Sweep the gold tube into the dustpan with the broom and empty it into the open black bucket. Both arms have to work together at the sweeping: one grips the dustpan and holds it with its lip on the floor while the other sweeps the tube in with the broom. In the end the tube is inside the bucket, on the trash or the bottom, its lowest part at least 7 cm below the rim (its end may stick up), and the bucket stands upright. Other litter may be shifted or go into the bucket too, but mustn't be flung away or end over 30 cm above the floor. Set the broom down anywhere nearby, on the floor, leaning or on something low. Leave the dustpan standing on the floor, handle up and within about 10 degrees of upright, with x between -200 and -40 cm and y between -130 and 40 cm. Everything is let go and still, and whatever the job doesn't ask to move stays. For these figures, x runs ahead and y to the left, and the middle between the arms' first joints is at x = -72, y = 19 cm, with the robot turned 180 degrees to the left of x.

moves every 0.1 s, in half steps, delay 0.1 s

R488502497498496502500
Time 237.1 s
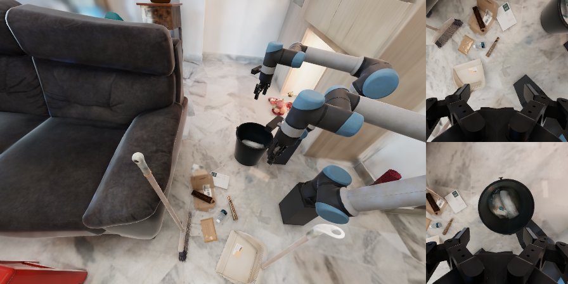C547 R583642483502600497570500571085 L575638360498600499570502572085

R457508489495488505500
R413518473491474511500
R367530451486460516500
R336544425481450520500
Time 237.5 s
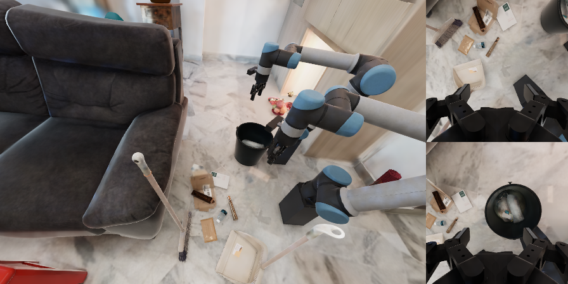C547 R573644480498600493562506578085 L575638360498600499570502572085

R315560398477442523500
R309578369474434527500
R312594341474430529500
R331606320474428531500
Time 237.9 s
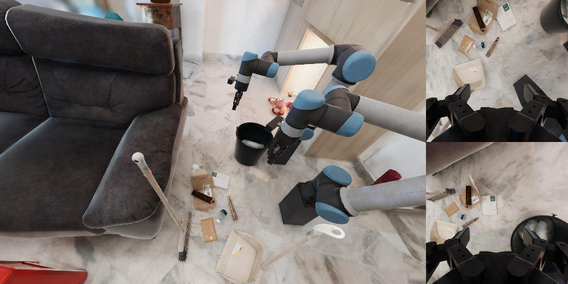C547 R539655461488596476527526593085 L575638360498600499570502572085

R357614307474432529500
R389618305474436529500
R423614313477442525500
R452602337481450522500
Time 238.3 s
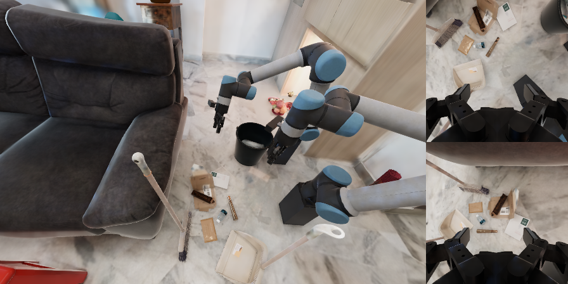C547 R513675427484588455481542589085 L575638360498600499570502572085

R474582374486462516500
R490554420491478509500
R499526464496490503500
R501510490
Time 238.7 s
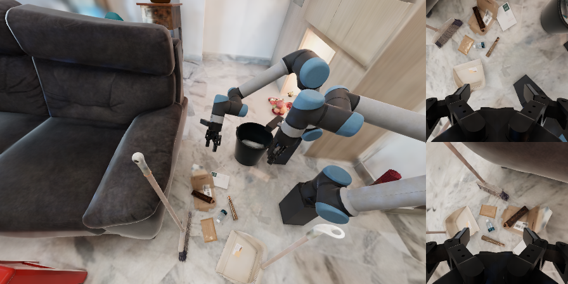C547 R508688406486582445458546578085 L575638360498600499570502572085

R502506498
R502506498
R502506498
R502506498
R502504498
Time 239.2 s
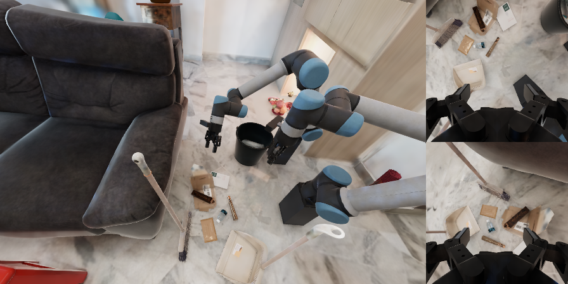C547 R508688405487582444457546578085 L575638360498600499570502572085

hold
R489504491500498502500
R456512466499494510500
R412524427495488524500
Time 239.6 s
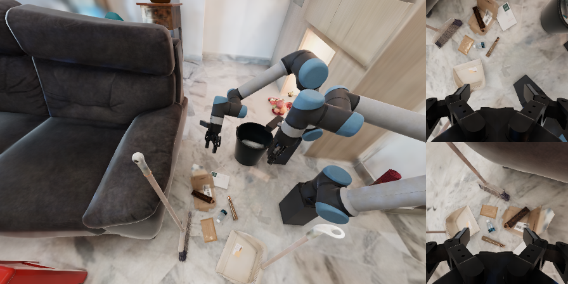C547 R506689404486582444456546577085 L575638360498600499570502572085

R378540384494482535500
R366556348490478545500
R371572321490474549500
R395586305488472551500
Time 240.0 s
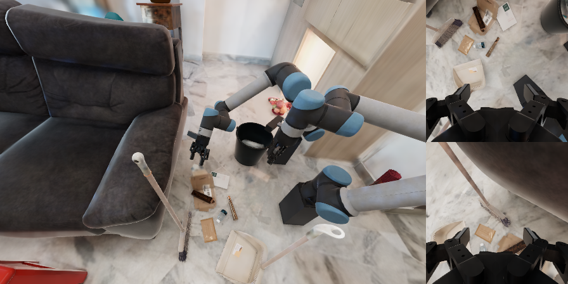C547 R485696382475575438438537570085 L575638360498600499570502572085

R428594302486472551500
R465596312486474549500
R494588338487478541500
R510572374490482531500
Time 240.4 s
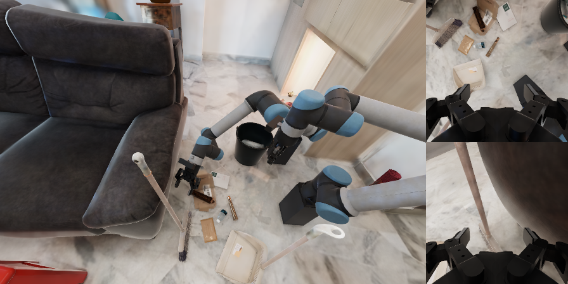C547 R473713347465559427418519555085 L575638360498600499570502572085

R512546423492488519500
R508522467497494510500
R503506492
hold
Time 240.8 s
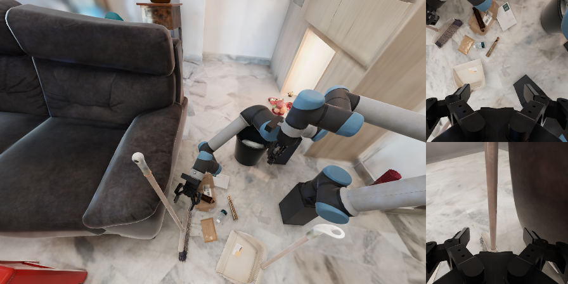C547 R474721334464551422413511548085 L575638360498600499570502572085

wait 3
L497500496500498500500
L490498485500492498500
L478496467501482494500
L466492447503474490500
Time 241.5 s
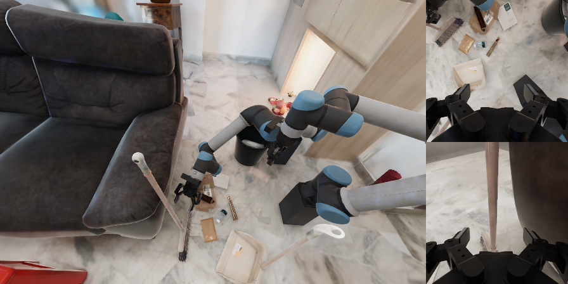C547 R474721334464552422413511548085 L574638358499600499568501574085

L455492428504464486500
L449494407506458487500
L444500384508450485500
L447506360510446483500
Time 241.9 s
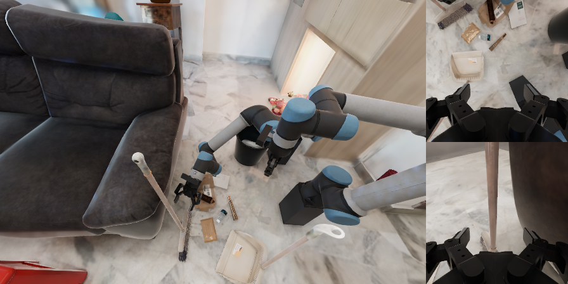C547 R474721334464552422413511548085 L566637344507600502549495587085

L452512337512442481500
L463520314512438483500
L479528296514436486500
L499536284516436486500
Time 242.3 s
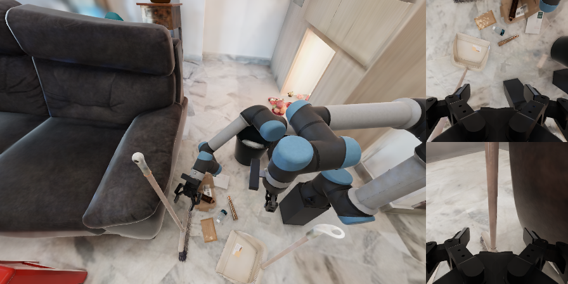C547 R474721334464552422413511548085 L557640313515598514513484598085

L520544279520436486500
L542552278520438488500
L563556284519440492500
L580558300517446494500
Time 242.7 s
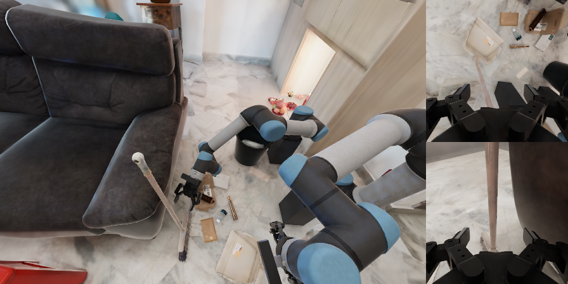C547 R474721334464552422413511548085 L562648273514594531472474592085

L589556322517450496500
L590552348515456496500
L584546378512464498500
L568536410508474499500
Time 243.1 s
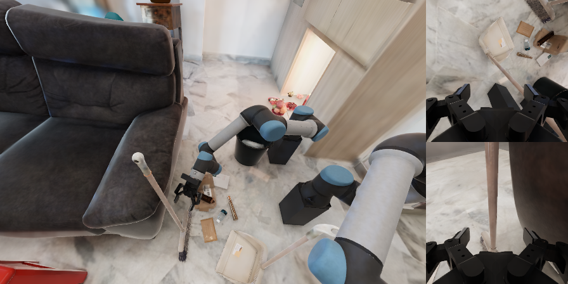C547 R474721334464552422413511548085 L578658242505590543445466576085

L543522445504484500500
L519510476502492500500
L505502495
hold
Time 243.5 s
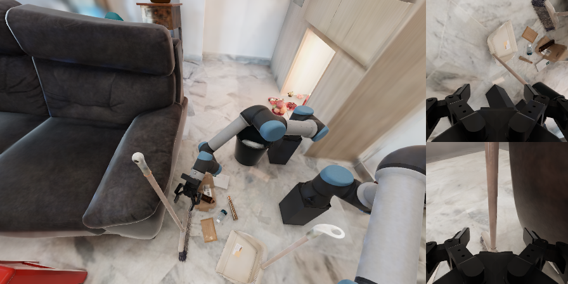C547 R474721334464552422413511548085 L585662233501589546438464570085

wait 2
L498524504508494497500
L491588525528476487500
L487668557554454472500
L489728589574434455500
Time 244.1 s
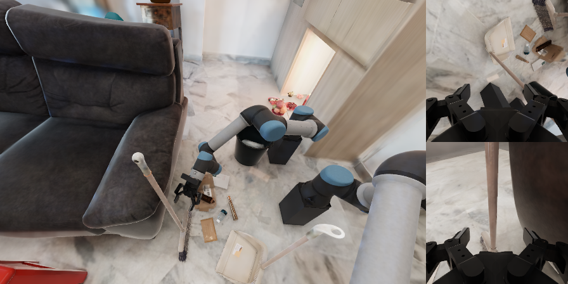C547 R474721334464552422413511548085 L584671235500583555430461560085

L498752615588424441500
L504746628591422431500
L511716624585428430500
L513668604569444436500
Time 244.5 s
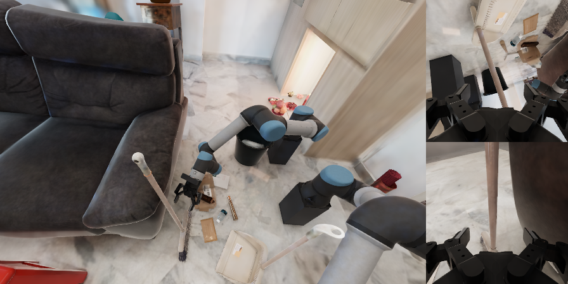C547 R474721334464552422413511548085 L583715255490545589403476500085

L513606570546464455500
L508546533521484478500
L505512511507496495500
hold
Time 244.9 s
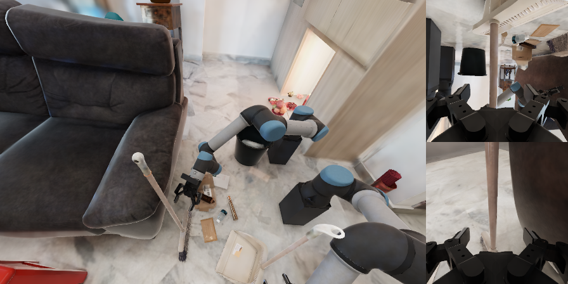C547 R474721334464552422413511548085 L585732267478524595403504477085

hold
hold
hold
R497494494500500500475 L499494508500500500475
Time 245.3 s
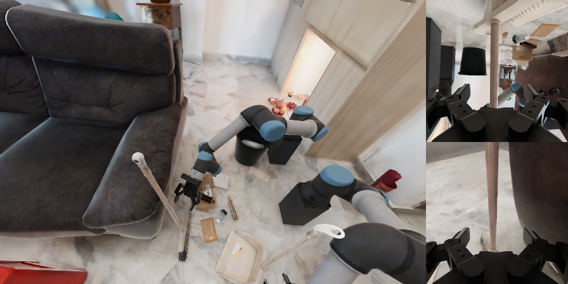C547 R474721334464552422413511548085 L585733267478524595403504477085

R494488485500500500475 L498490516500500500475
R486478470500500500476 L496476534500500500475
R483474460500500498491 L492468545500500500490
R480474453 L489462553
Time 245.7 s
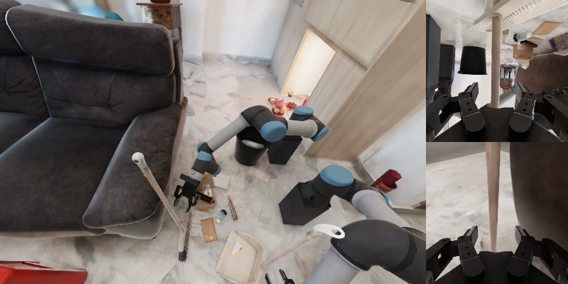C547 R472717330463551422413510548060 L585730271478524595403505477060

R482478451 L488462551
R487488462 L489470541
R491498473 L490476529
R497510490 L494488513
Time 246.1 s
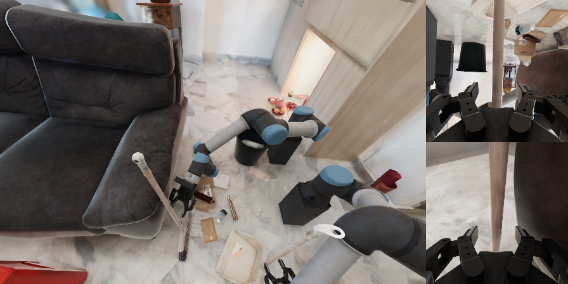C547 R469710322463551422413511548060 L583725279478524595403505476060

R500516496 L495492505
R504520502 L498496502
R504520502 L498496502
R502514500
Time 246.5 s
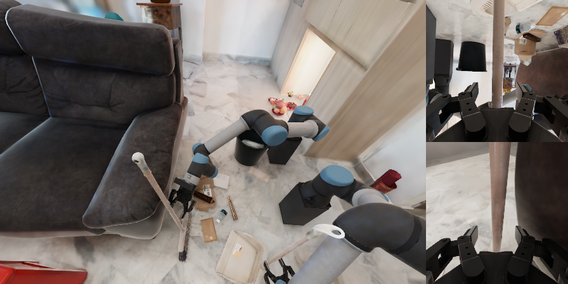C547 R469710321464551422413511548060 L583724281478524595403505477060

R500508500
R500504500500500500460 L498498500500500502460
R500502502500500500460 L498498500500500502460
R500502500500500500460 L500500500500500500460
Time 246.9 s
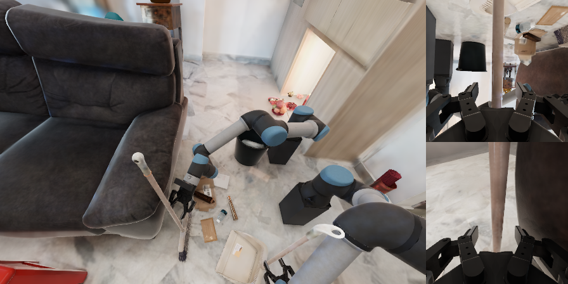C547 R469711321464552422413511548051 L583724281478524595403504477053

R500500500500500500460 L500500500500500500460
R500500500500500500470 L500500500500500500470
R500500502500500500481 L500500500500500500480
R500500502500500500482 L500500500500500500483
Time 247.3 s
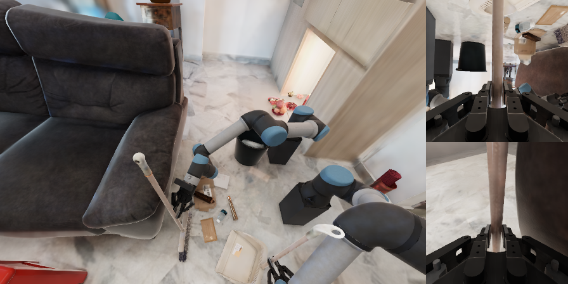C547 R469712321464552422413511548018 L583723281478524595403504477017

R500500500500500500482 L500500500500500500483
L500500500500500500483
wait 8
R507494505500502502490 L505494507498498500490
R515488510500504504490 L512488514498494502490
R532472518499506510490 L523476529496488503490
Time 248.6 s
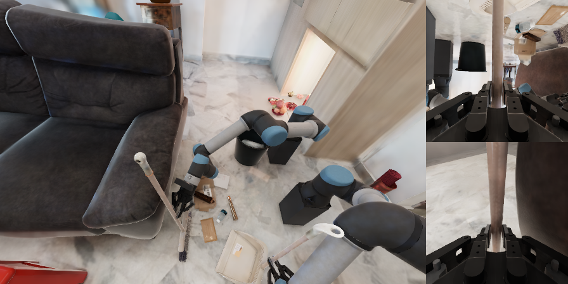C547 R470712322463551423413511549018 L583723281478524594403504476017

R543458524498508514490 L531468538493482507490
R559440532498512520490 L542454552491476509490
R566428537497514522490 L549446559489472509490
R574420539497514524490 L554440565489468509490
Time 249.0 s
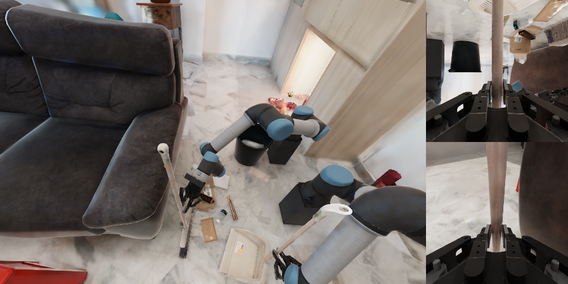C547 R478707327454548425416504554018 L589717290466527590406499465017

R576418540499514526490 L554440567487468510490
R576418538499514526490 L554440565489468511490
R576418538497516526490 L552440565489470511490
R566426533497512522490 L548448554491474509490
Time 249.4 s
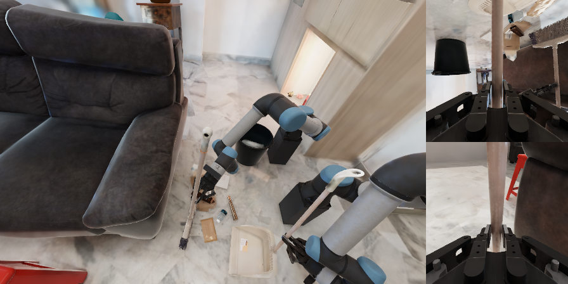C547 R492695335441540430422492561018 L599706302448531579415490448017

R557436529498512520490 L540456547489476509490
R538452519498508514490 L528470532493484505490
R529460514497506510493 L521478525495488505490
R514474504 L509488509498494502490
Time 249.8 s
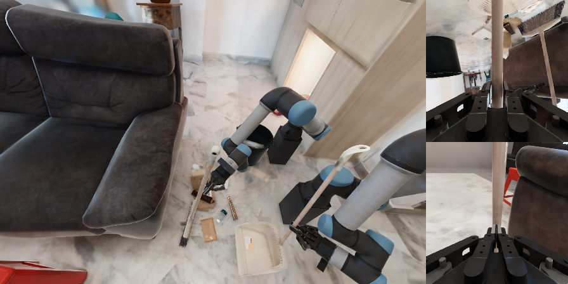C547 R502687340433533434427485567001 L606699311437533570423484438017

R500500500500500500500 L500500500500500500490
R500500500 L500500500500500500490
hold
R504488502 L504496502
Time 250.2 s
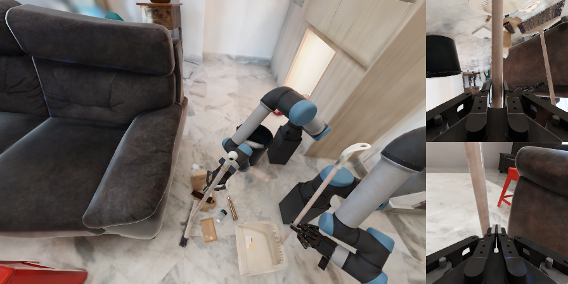C547 R503688341433533434427485567001 L607698312436533570424484437017

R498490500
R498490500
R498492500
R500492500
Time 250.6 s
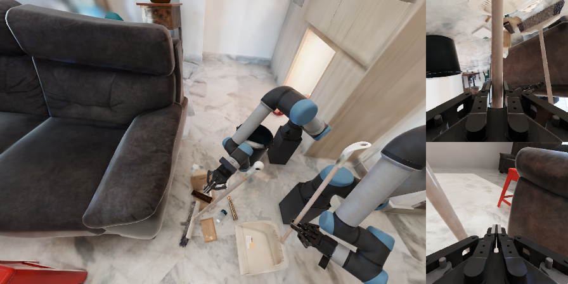C547 R503687341432533434427485567001 L607698312436533569424484437017

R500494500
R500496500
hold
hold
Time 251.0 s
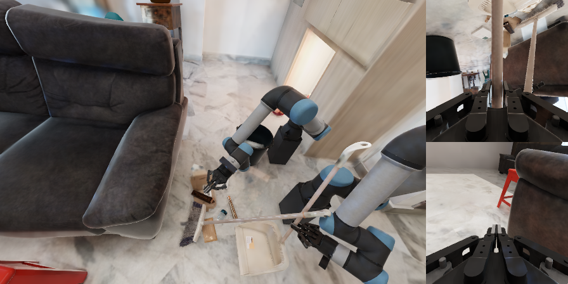C547 R503686341432533434427485567001 L607698312435533569424483437017

hold
hold
R506512497501500504499
R524548487506496513499
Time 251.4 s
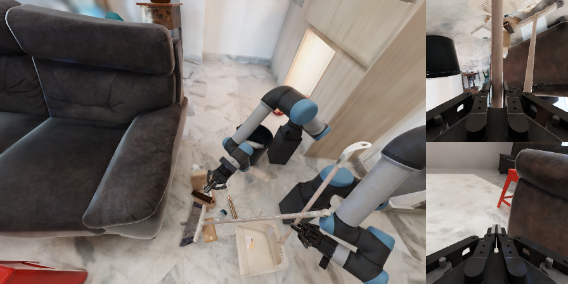C547 R503686341432532434427485567001 L607698312435533569424483437017

R551598476513492524499
R584644470520486533499
R612670474523486539499
R633680482525486541499
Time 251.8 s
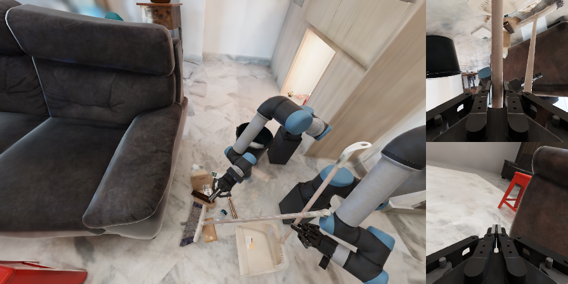C547 R513703337431526433428467561001 L607698312435533569424483437017

R644674496525488541499
R640654508524488537499
R619622513519490529499
R581582512512494518499
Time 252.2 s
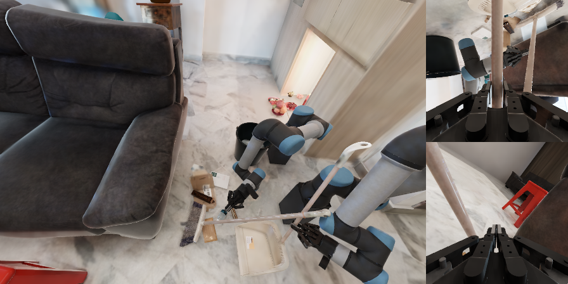C547 R537730337430518430436441549001 L607698312435533569424483437017

R541542507507498507499
R516520504
R506512501
R506510501
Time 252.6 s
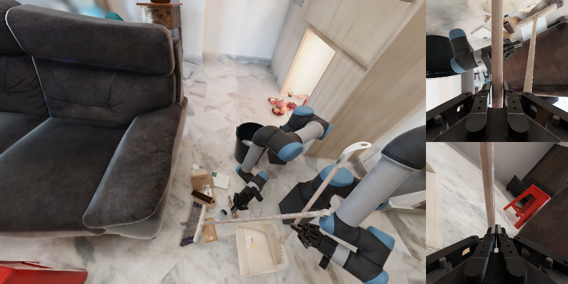C547 R544737338430516430439436546001 L607698312435533569424483437017

R506510501
R504508500
R502504500
hold
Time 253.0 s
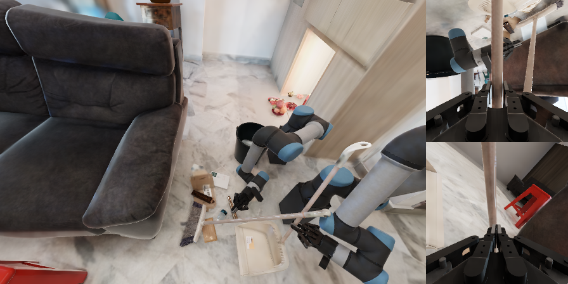C547 R544738338431517430438436546001 L607698312435533569424483437017

hold
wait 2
R498502498500500500540
R499504496500500500540
R495506493500500500540
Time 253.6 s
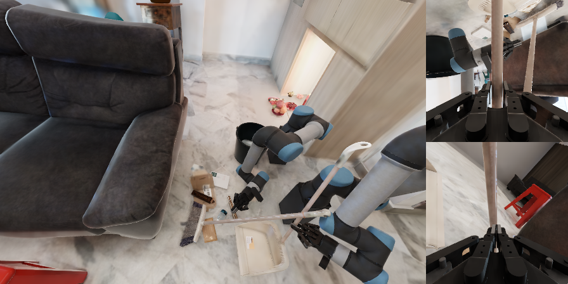C547 R544738338431517430438436546008 L607698312435533569424483437017

R495506491500500500540
R491508489500500502536
R492508487500500502524
R492510487500500502512
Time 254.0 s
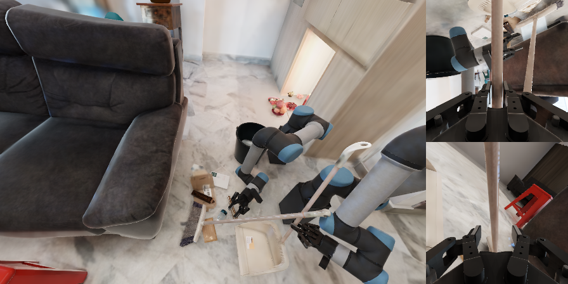C547 R543739336431517430439435546055 L607698312435533569424483437017

R492508487
R490508485
R486508484
R489506489
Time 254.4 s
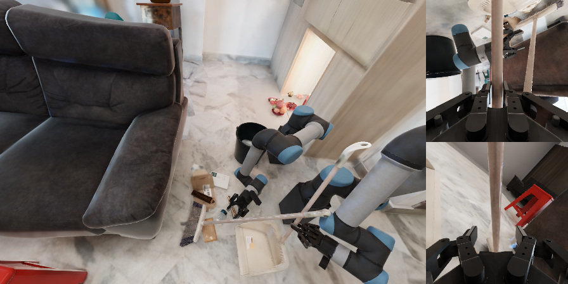C547 R542740334430516430439435546062 L607698312435533569424483437017

R491504491
R491502491
R487504488
R489504491
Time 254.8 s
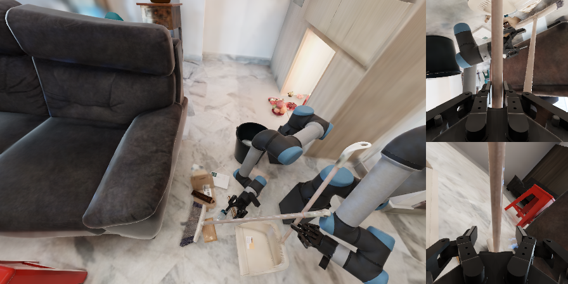C547 R540741332430516430439435546062 L607698312435533569424483437017

R491502491
R493502491
R491502491
R493504493
